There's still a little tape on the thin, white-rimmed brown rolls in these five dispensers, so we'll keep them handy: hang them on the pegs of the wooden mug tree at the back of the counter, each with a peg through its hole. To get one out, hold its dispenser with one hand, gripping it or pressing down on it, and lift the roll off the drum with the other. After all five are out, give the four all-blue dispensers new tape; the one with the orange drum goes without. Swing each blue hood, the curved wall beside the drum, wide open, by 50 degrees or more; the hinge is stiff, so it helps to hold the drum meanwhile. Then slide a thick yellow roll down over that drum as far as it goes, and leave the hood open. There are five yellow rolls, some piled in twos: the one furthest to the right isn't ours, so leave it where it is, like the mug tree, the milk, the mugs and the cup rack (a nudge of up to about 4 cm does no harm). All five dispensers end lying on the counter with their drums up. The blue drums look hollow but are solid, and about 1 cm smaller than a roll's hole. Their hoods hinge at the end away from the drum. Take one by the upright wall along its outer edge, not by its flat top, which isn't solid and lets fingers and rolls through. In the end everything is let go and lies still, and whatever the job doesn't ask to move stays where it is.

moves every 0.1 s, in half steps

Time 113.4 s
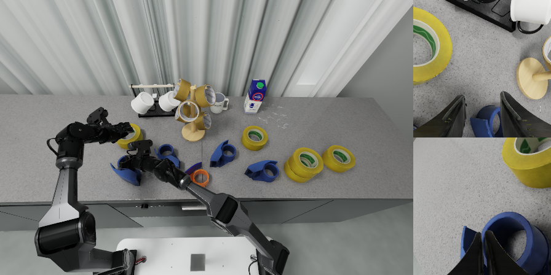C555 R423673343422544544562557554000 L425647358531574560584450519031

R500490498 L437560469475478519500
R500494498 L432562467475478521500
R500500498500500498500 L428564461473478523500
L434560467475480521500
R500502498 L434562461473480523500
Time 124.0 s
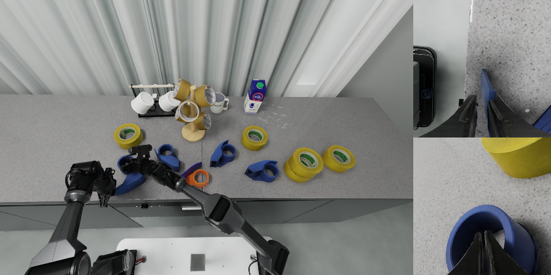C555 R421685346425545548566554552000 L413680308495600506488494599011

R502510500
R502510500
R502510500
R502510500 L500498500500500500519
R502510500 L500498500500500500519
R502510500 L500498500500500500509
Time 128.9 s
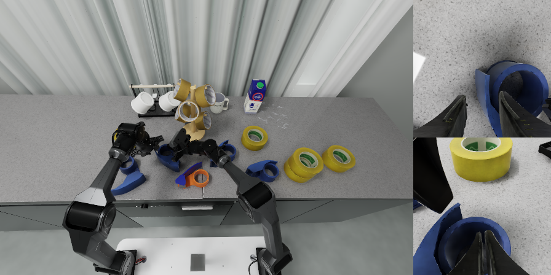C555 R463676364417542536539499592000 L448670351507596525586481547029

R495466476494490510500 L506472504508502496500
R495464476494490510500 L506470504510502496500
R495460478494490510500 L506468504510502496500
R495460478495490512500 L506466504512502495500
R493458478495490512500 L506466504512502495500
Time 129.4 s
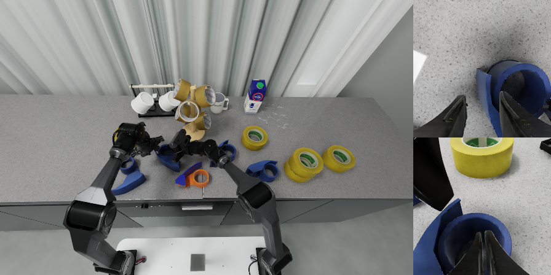C555 R463677364417543535538498592000 L448671351507597525586481547029

R493458478495490512500 L506468504510502496500
R495460480497492512500 L504472504510502496500
R495464486496494510500 L502482504508500498500
R498472492498498506500 L500490504
R498486496 L500498504
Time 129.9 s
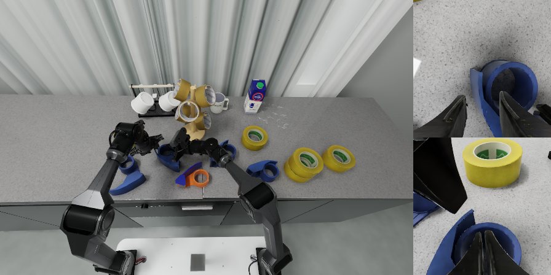C555 R462672361414540531535503594000 L448667351509595529586478545029

hold
hold
hold
hold
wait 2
R488522507506496494500 L500518502494500502500
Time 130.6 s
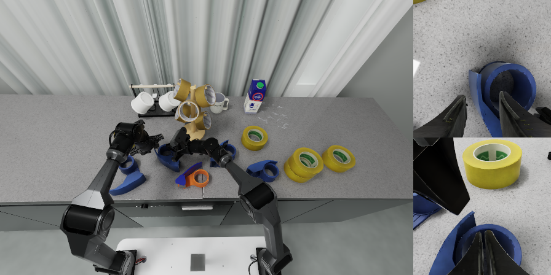C555 R462672362414540531535503594000 L448667352509595529586478545029

R479538513509494488500 L500530504490500502500
R478540511507494488500 L500530504492500502500
R484550503504496490500 L502536504490500504500
R492550496 L502534504490498504500
R494544496 L502534504490498504500
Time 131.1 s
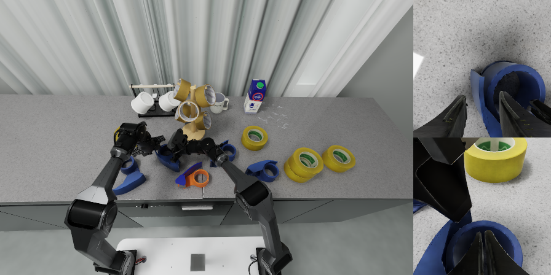C555 R460677363415543530532497595000 L449671352509596525586480547029

R496542498 L500532504490500504500
R496538502498502498500 L500526504492500504500
R498536502 L500522504494500504500
R498534502 L500518504494500504500
R498534500 L500518504494500504500
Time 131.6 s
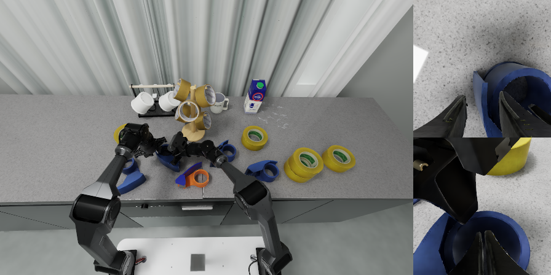C555 R459681362415543529531497595000 L449677353507598521586484548029

R498530500 L500514502494500504500
R498528502 L500510502
R498524502 L502508504
R498522502 L500506502
R498520502 L500504500
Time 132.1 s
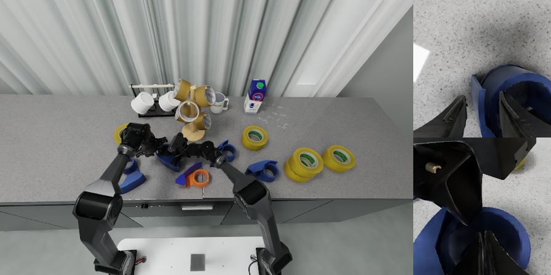C555 R459683363415543530531497595000 L450678354506598520586485548029

R498520502 L498502498
R498520502
R498520502 L498502496
R498520500 L498502496
R498518500 L500502496
R500518500 L500502496
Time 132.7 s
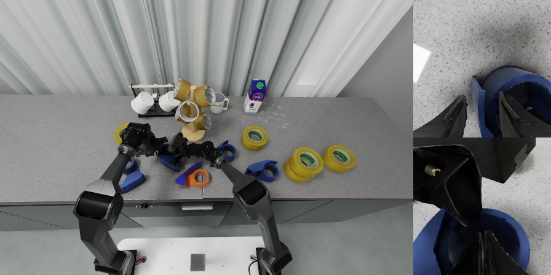C555 R459683363415542530532497595000 L450678354506598520586485548029

R500516498 L500502496
R500516498
R500516498
R500514498
R500514498
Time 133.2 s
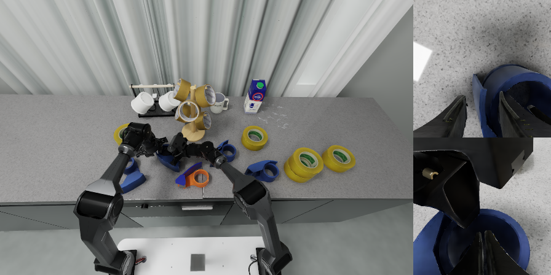C555 R459683363415542531533497595000 L450679354505598519587486548029

R502514498 L496502492500492498481
R502514498 L491506486496484496481
R500514498 L489508480494480494491
R500514498 L489506478496478494500
R502514498 L491504468494470492500
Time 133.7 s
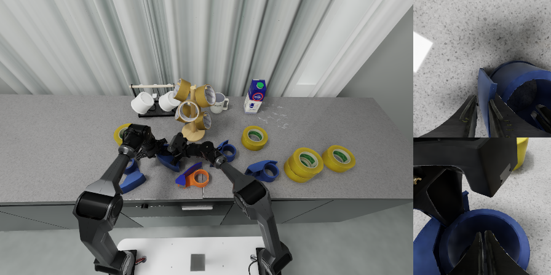C555 R459683363415542531533497595000 L449680351505599516581487557011

R502514498 L490502460492462490500
R502514498 L494502456492456490500
R502514498 L496504454491454488500
R500514498 L500504452490454490500
R502514498 L502506452490454490500
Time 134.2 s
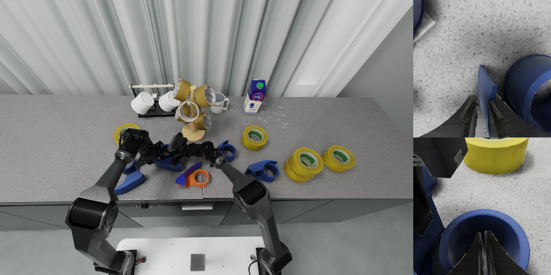C555 R459683363415542531532497595000 L448680344506599512562487577011

R502514498 L504506452490454490500
R502514498 L508508450490454490500
R502514498 L512508451490454490500
R502514498 L514510451490454490500
R502512498 L516510453490454492500
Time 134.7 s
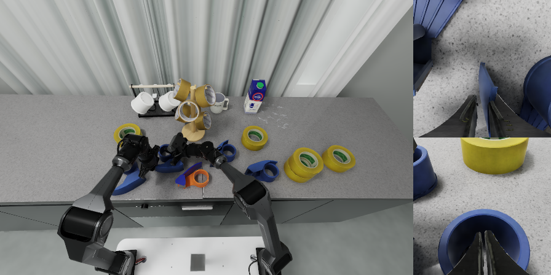C555 R459683363415542531533497595000 L450680335508599509531489594011

R502512498 L520510455490454492500
R502514498 L522510455488454493500
R502514498 L522510459490458492500
R502512498 L517510467490468496500
R502512498 L515512473492474496500
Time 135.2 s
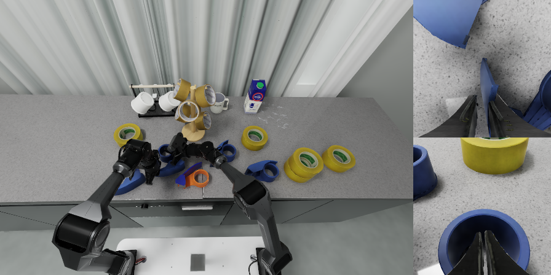C555 R459683363415542531533497595000 L454680329509599508503492600011

R502512498 L513512475492478498500
R502512498 L513512475492478498500
R502512498 L511512477492478498500
R502512498 L509512480492484498500
R502512498 L505506486496490498500
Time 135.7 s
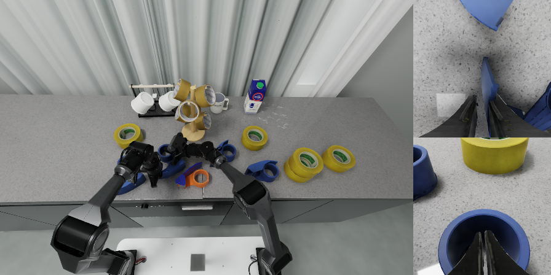C555 R459683363415542531533497595000 L457680327509599508491493599011

R502512498 L502500490498496498500
R502512498 L500502492
R502512498 L500506492
R502512498 L500510492
R502512498 L500510492
R502512498 L500510494
R502512498 L500508494
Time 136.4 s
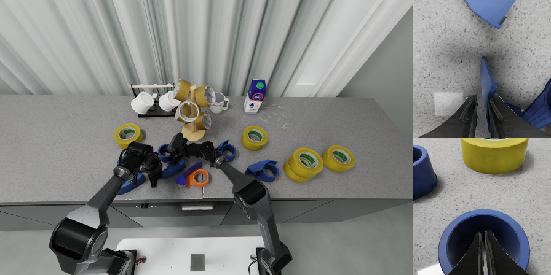C555 R459683363415542531533497595000 L457679326510599509489492599011

R502514498 L500508496
R502512498 L500506496
R502512498 L500504498
R502512498
R502512498
R502512498
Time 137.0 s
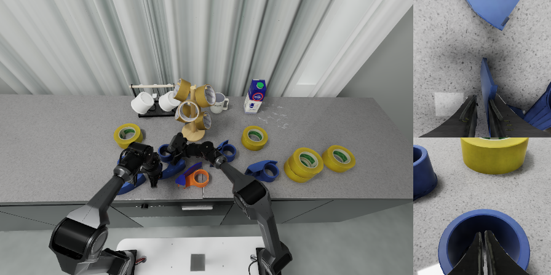C555 R459683363415542531533497595000 L457679326510599508489493599011

R502512498 L500502500500500500519
R502512498 L500502500500500500519
R502512498 L500502500500500500509
R502512498
R502512498
R502512498
R500482500498500502500 L502492502504500498500
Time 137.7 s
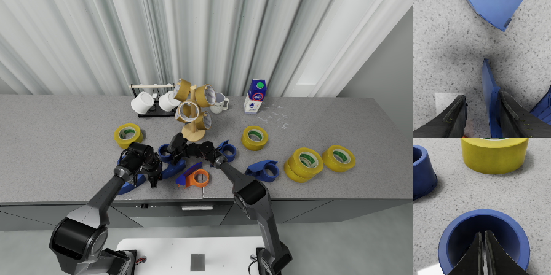C555 R459683363415542531533497595000 L457680326510599508489493599029

R500452500498502504500 L500484500506498498500
R498426502500502508500 L500476500508498498500
R500428500502502508500 L500478500508500498500
R510404496504500510500 L500468502512500495500
R522382491507500512500 L498458502516500495500
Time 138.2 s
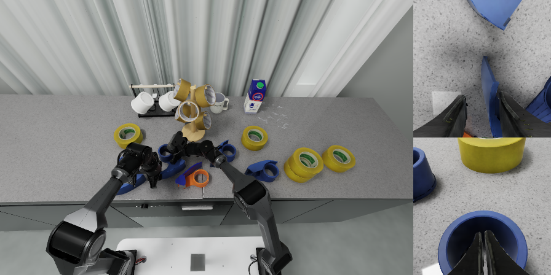C555 R459682363416544531534500594000 L457678325510599510488491599029

R520384491507500512500 L498464502514500495500
R532388491508500510500 L504464506514506497500
R543398486508502508500 L510464510516512499500
R553412484506502506500 L521462517518522503500
R557422483506502506500 L529460525522530505500
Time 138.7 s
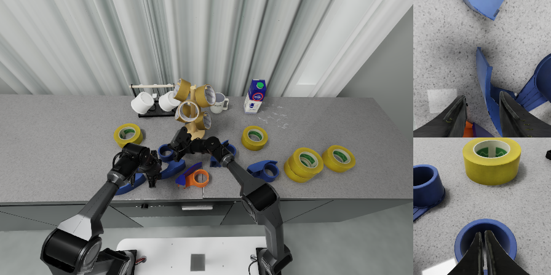C555 R465670361415543531534499594000 L459672325513598517494484599029

R557434487504502506500 L535464528522538507500
R556442491504502504500 L536470532523542511500
R556448495504504504500 L538474536523544513500
R556452497502504506500 L540476540521544513500
R558456499502502506500 L540476542523544513500
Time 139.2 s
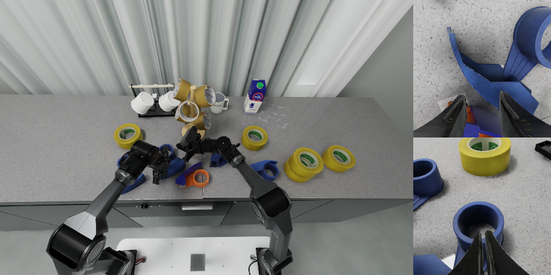C555 R475668359417544533537501593000 L465669329512597522519476595029

R558460501502502506500 L542476542523546515500
R556460501502502508500 L542476540523546515500
R556460501500502508500 L544474542525546515500
R554460504500502510500 L544472542525546515500
R554462504500502510500 L544470542527546515500
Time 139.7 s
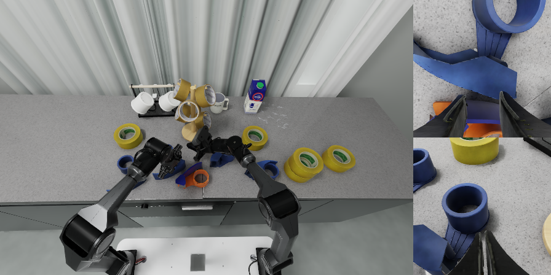C555 R486668361418546533538502592000 L474668333511596526548472583029

R554464502500504510500 L544468542527546515500
R554464500500502510500 L544466542527546515500
R554466500500502510500 L544464542527546515500
R554466500500502510500 L546464542529546513500
R554466500500502510500 L546462542529546513500
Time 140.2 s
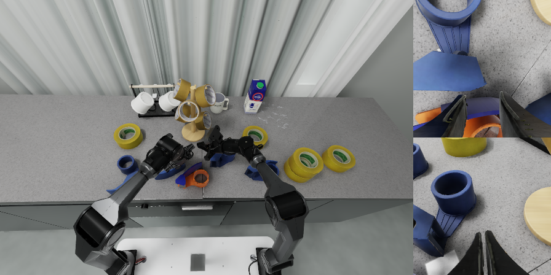C555 R499669362418546535542504591000 L483667338511595531575472559029

R552466500498502510500 L546460542531546513500
R552468498498502510500 L548456542531546515500
R552470498498502510500 L548454542533546515500
R552470496500502510500 L548454542533546513500
R552470496501502512500 L548452542533546513500
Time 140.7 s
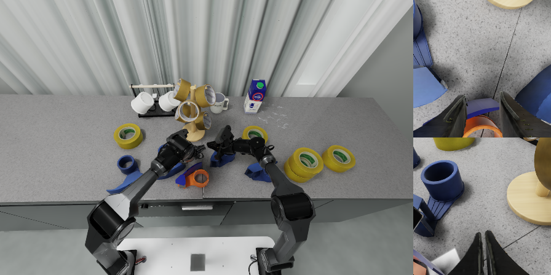C555 R510670363419546537545507589000 L492667343513593535592475532029

R550470496501502512500 L548450542535546512500
R550472496501502512500 L550446542535546512500
R550472496501502512500 L550444542535544512500
R550472496501502512500 L550442540537544510500
R548470494501500512500 L550440538537544510500
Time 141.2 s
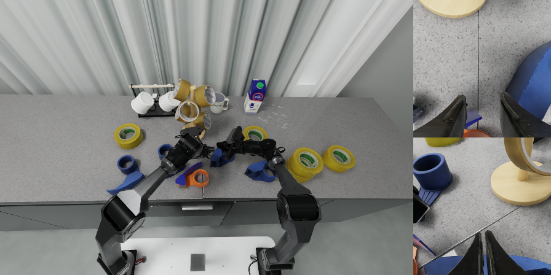C555 R521671364420545540549509587000 L501667348515590540599483501029

R548470494501500512500 L550438540537544510500
R548472492501500512500 L552436542539544510500
R548474492501502512500 L550434540539544510500
R548476490503502512500 L550432540538544508500
R546474490503500512500 L550430542540544508500
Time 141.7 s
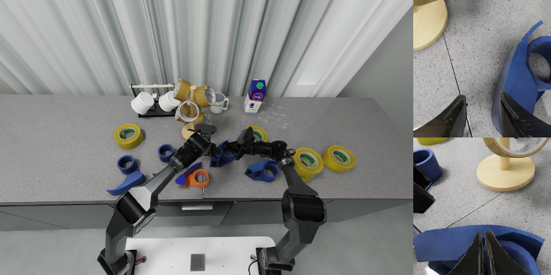C555 R532672365421544543552510585000 L510667352518588544596495472029

R544472492503500512500 L550428542540544506500
R540472492503500514500 L552426540540544504500
R534474490501500512500 L552424540540542504500
R528476489501498512500 L552422538540540502500
R514476489501498512500 L550422534538540500500
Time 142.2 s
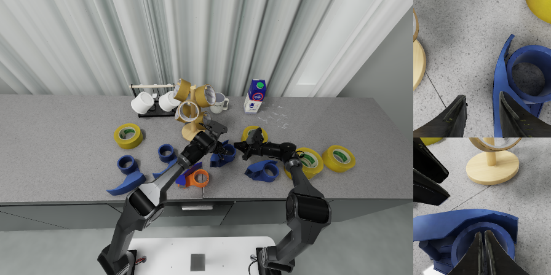C555 R541671365422543545554511583000 L517668358522585548584508446029

R506478490500496510500 L549420532538538498500
R499484488500496508500 L543416528538534496500
R499486488500494506500 L539414526536528494500
R499486488500494506500 L529412521532520491500
R500484490500496506500 L521412515528512489500
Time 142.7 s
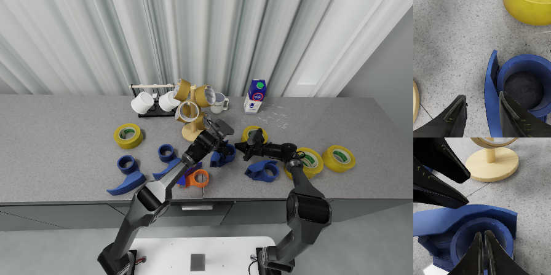C555 R541672364422544545554511583000 L522669362527583549572517432029

R500484490500496506500 L514422509524506489500
R502488490500496506500 L512430509520504489500
R502486490500496506500 L512428507519504487500
R502486490500496506500 L512432507518504489500
R502488490498496504500 L510432506518504489500
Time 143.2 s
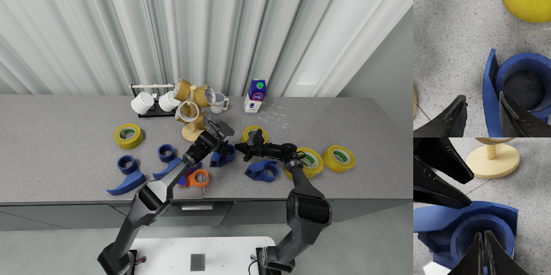C555 R542673364422545544554510584000 L523671362526583548571517432029

R502488492 L510436506518504489500
R502488492 L510436506516504489500
R502486492500498504500 L510438506516504491500
R502488494 L510436506516504491500
R502486494 L508428506518504489500
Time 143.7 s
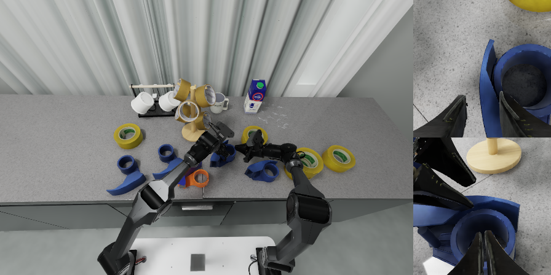C555 R542674363423547543553510584000 L522675362524586546571517431029

R502484494500498506500 L510420506519504487500
R502482496500498506500 L510418508519504487500
R502482496500498508500 L510418508519504487500
R500482496500498508500 L510418508521504487500
R500482496500498508500 L510416508521504487500
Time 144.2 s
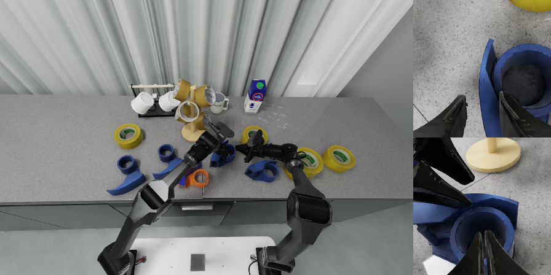C555 R543674363423547543553510584000 L522674362525585547571517431029

R496484496500498506500 L510424508519504487500
R496486498 L508444506514502491500
R498490500 L506468506510502496500
R498492500 L502488504
R498496498 L500496502
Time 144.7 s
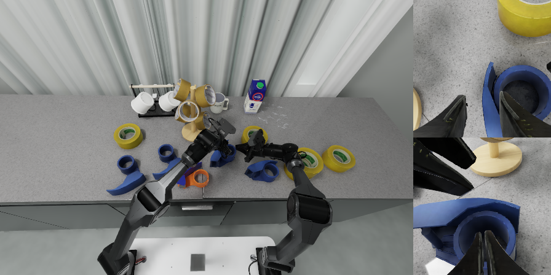C555 R542673363422545543553511584000 L524665362530580552571518431029

hold
L498504500
L498506500
L498504500
hold
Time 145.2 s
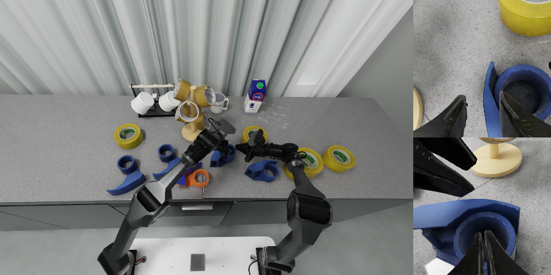C555 R542673363422545543553511584000 L524666362530580552570518431029

hold
hold
hold
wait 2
R482520503 L502514502496498500500
R468538505498496500500 L502524504496498502500
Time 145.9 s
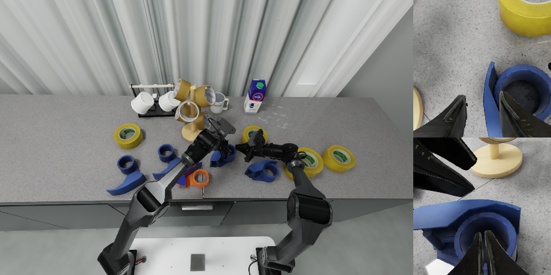C555 R541673363421544543552512584000 L524666362530580552570518431029

R466546510 L502528506494498502500
R478554511 L502538508492498504500
R490556510 L502542508492498504500
R501550512500504494500 L500540504492498506500
R502546510500504494500 L496534502492496504500
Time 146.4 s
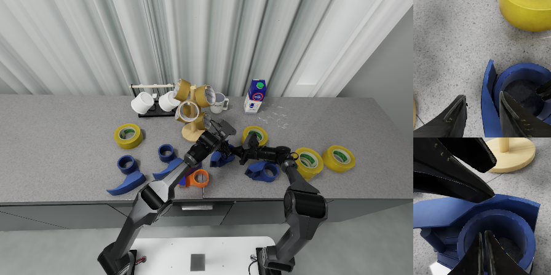C555 R537680362419544540550513586000 L525671364528582551570518431029

R502540508500502494500 L494530504492496504500
R500538508 L494526504492496504500
R500538508 L492528504492496504500
R500538506 L492528504492496504500
R500532506 L492522502494496504500
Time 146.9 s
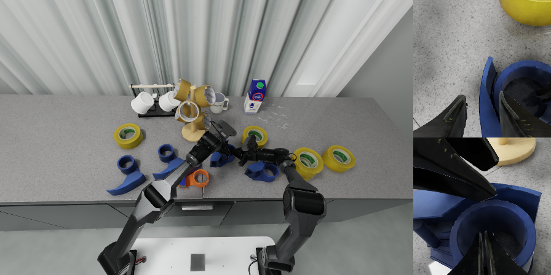C555 R537683363419544540550513586000 L525674364527583549570518431029

R502528508498504496500 L494518500494496502500
R503526512498504494500 L494514500
R504526510498504494500 L494514500
R504526508498504494500 L494512500
R502526508498504494500 L494512500
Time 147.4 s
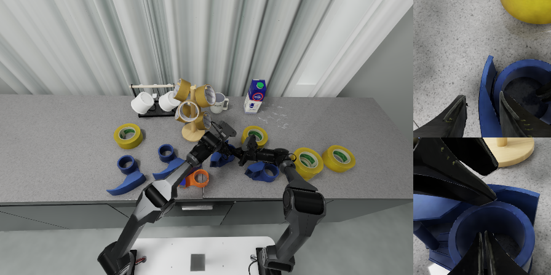C555 R537683363419543541550513586000 L525675364526583549570518431029

R504528508498504494500 L494510500
R504528508498504494500 L494510500
R502526506498502494500 L494510500
R502524504496502494500 L496506500
R504524502496502494500 L496502500
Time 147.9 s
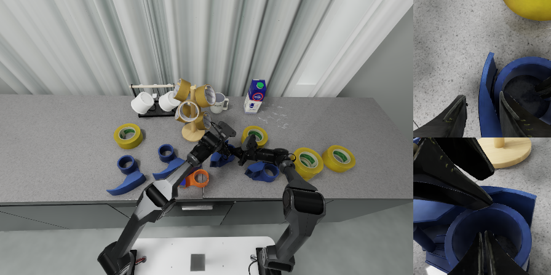C555 R537683364420543542551512585000 L525676364525584548571518432029

R504522502496502494500
R504522502496502494500
R504524502496502494500 L496504502498494498481
R504524502498502494500 L492506504496488494481
R504522502498500494500 L488510507494484492491
